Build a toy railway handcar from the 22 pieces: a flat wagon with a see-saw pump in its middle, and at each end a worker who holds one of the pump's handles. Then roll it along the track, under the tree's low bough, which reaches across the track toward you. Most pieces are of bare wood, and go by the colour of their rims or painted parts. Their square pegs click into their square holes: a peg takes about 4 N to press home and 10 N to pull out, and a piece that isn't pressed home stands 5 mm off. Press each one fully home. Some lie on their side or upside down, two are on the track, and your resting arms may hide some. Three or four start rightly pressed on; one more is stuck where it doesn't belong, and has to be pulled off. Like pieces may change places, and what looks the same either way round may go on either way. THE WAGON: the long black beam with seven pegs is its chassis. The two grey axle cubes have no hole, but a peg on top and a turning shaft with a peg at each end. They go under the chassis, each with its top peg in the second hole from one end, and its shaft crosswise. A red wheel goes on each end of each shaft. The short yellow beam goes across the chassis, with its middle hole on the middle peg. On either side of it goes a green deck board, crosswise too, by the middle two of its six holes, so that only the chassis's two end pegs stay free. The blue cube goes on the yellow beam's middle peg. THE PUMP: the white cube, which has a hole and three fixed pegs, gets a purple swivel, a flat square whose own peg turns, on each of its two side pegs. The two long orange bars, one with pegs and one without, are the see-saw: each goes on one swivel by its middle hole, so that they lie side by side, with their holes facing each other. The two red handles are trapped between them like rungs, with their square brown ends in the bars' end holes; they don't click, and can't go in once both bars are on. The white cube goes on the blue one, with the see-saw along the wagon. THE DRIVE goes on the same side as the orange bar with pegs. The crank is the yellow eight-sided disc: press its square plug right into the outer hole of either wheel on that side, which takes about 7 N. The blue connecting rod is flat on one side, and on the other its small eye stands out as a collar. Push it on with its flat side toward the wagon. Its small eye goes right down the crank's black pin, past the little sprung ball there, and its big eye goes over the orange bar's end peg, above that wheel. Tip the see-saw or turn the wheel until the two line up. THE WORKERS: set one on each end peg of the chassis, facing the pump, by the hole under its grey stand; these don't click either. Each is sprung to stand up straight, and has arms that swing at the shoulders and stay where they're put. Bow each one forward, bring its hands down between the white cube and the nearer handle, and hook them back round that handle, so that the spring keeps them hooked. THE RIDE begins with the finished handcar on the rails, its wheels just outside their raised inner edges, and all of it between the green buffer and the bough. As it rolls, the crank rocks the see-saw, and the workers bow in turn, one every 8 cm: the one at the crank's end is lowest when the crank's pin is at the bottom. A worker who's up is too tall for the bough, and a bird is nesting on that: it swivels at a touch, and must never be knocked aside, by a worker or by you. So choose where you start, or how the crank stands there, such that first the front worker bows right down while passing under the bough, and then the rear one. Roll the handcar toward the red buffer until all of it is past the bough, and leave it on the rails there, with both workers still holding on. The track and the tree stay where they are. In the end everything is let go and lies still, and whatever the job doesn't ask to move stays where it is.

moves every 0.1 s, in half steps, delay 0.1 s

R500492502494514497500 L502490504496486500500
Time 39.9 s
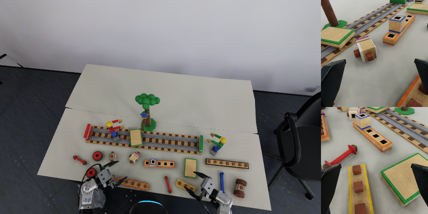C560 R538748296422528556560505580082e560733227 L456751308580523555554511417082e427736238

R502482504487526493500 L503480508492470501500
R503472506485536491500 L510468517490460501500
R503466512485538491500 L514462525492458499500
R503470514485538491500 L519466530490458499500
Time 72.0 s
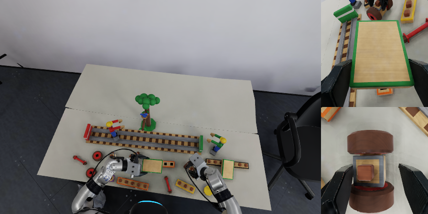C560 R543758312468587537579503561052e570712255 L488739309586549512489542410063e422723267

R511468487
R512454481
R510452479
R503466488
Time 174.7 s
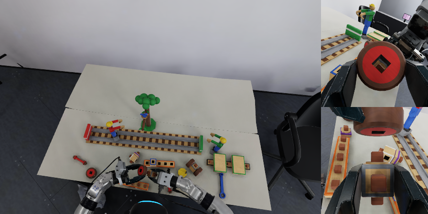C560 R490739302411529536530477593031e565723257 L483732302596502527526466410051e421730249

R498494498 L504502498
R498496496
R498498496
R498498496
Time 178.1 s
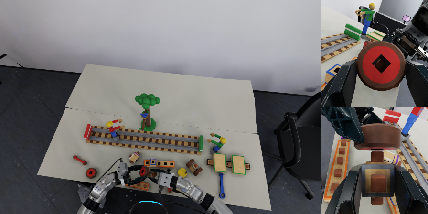C560 R490738301411527536530476592031e565723257 L486734302596500528526465410051e422732249

L506506499
L506506499
L508508501
L504506500
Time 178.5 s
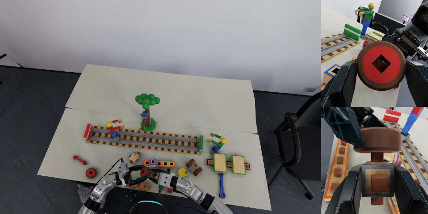C560 R490738301411527536530476592031e565723257 L487735301596500527526465410051e423732249

L502504500
hold
hold
R496492498502500504490 L506510499
R494486497503498506490 L510518497498500504490
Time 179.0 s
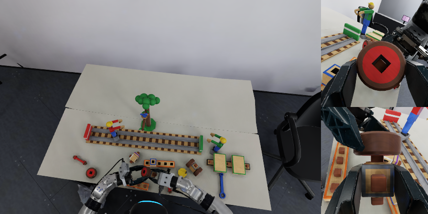C560 R490738301411527536530476592031e565723257 L487735301596500527525465410051e423733249

R494486497 L510516497
R489480495505494506490 L505516493494502505490
R485476493507494507490 L505516491494502503490
R483470494507494509490 L503516492492502503490
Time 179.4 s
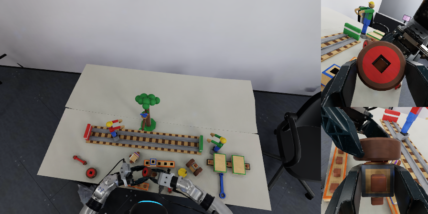C560 R490738301411527536530476592031e565723257 L488736301596500528526466410051e424733249

R485472495507494509490 L503516494492502505490
R483466494507494511490 L503518492492504505490
R481462494509492513490 L503520490490504505490
R479460492510492515490 L503520490490504505490
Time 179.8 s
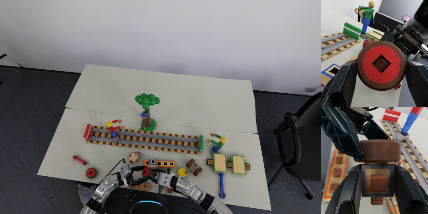C560 R490738301411527537531476592031e565723257 L488736301596500528526466410051e424733249

R481460492509492513490 L503520490492502505490
R481460492509492513490 L503520490492502505490
R481462492509492513490 L503518490492502505490
R481462492509492513490 L505520489490504505490
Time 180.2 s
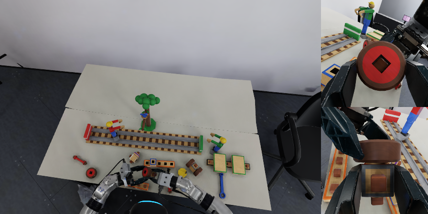C560 R489738301411527536530476592031e565724257 L488736301596500528526466409051e424733249

R481462492509492513490 L505520489490504505490
R481462492509492513490 L505520489490504505490
R481462492509492513490 L503520490490504505490
R481462492509492513490 L503520490490504505490
R481462492509492513490 L503520490490504505490
R481462492509492513490 L505520489490502505490
R481462492509492513490 L505518489490502505490
R481462492509492513490 L505520489490502505490
R481462492509492513490 L505518489492504505490
R481460492509492513490 L503518490492504505490
R481460492509492513490 L503518490490504505490
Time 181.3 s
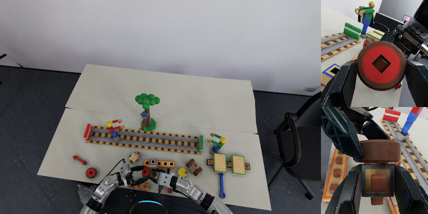C560 R490738302411527537531476592031e565724257 L488736302596500528526467410051e424733249

R500500500500500500490 L500500500500500500490
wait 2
R496494498 L500504498
R496494498 L500504498
R498494496 L502504498
R499496494 L502504498496502502490
R502500496 L500500498
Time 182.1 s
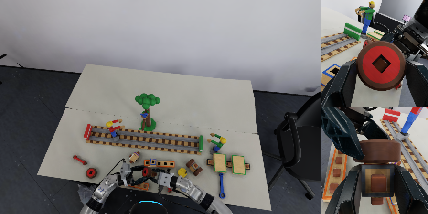C560 R490738302411527537531476592031e565724257 L488736301596500528526466410051e424734249

R504506498498498500490 L500498500498500500490
R506510499498500496490 L498496502
R506510499 L498496502
R504508500 L498496502
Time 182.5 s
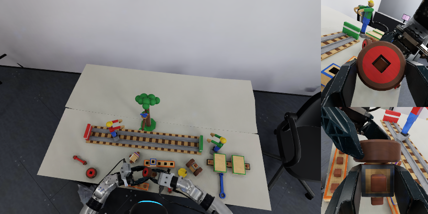C560 R490739301411526536531477592031e565724256 L489736301596501527525466410051e424733249

R504506500 L498496502
R504508500 L498496502
R504508500 L498496502
R504508500 L498496502
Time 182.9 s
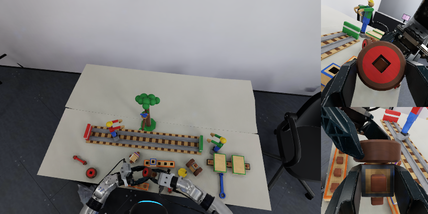C560 R490739301411527537531476592031e565723256 L489736301596501527526465410051e424733249

R504508500 L498496502
R504508500 L498496502
R504508500 L498498502
R504506502
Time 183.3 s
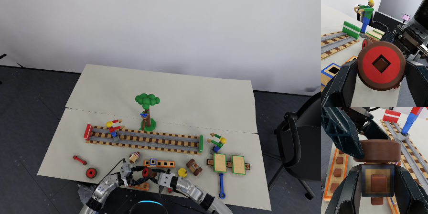C560 R490738301411527536530476592031e565723256 L488736301596501527526465410051e424733249

R504506502
R504506502
R504506502
R500498500500500502490 L500502500
R496492498502498504490 L500506498500500502490
R496492498 L500506498500500502522
R498494498 L500506498498502502522
R498494498 L500506498498502502518
R498494500 L502508496
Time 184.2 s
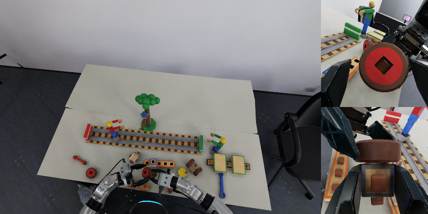C560 R490738301410527536530476592031e565723257 L488736302596500528526466410070e424733249

R498494500 L504508496
R498494500 L504506496
R498494500 L504506496
R498494500 L504508496
R498494500 L502508496
R498496500 L502508496
R498496500 L504508496
R498496500 L489506491
R498496500 L479506488
R498496500 L473504489
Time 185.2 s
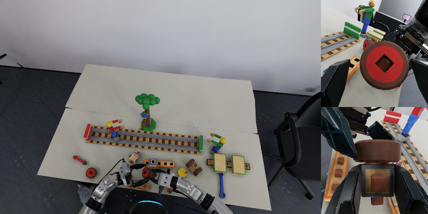C560 R490738301410526536530476592031e565723257 L487736301596501527526466410071e423733249

R498496500 L483502492
L487502493
L487504491
L483504492
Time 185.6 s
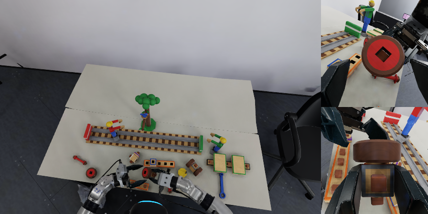C560 R489738301410526536530476592031e565723257 L484736300596501527526467409071e422731247

L483504492
L485504493
L487504493
L491504495
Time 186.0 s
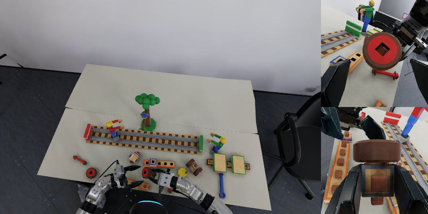C560 R489738301410526536530476592031e565723257 L481736299596501527526467409071e421730246

L495504494
L500506496
L500506496
L500506496
